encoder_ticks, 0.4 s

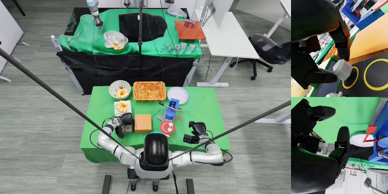R joints -8 -113 54 -17 11 -5 -46, 240 -280 193, 25 8 -96, 91 32 27, 27, tips -3 70 125, 2 104 125, -40 49 63. L joints -53 69 -75 17 66 -20 44, 321 191 127, 47 13 -87, -1 99 15, 30, tips -13 -68 123, -13 -107 122, -51 -47 58. Camera -164 47 1265, 53 1 -85, 3 -100 1
1957,763,2667,1852,2176,1986,1529,27,-3,70,125,2,104,125,-40,49,63,1449,2835,1191,2236,2799,1815,2543,30,-13,-68,123,-13,-107,122,-51,-47,58

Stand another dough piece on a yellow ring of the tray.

1957,763,2667,1852,2176,1986,1529,32,-3,70,125,2,104,125,-40,49,63,1468,2797,1188,2292,2816,1857,2577,20,-13,-68,123,-13,-108,122,-51,-47,58
